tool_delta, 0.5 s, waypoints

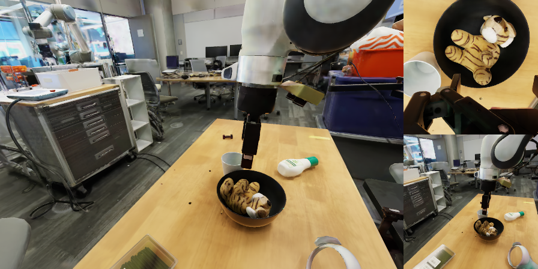R 93 231 344, -10 99 -8, -26 -10 -96, 83. Camera 394, -2 43 90, 100 5 0

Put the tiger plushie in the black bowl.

R504503497497502499501
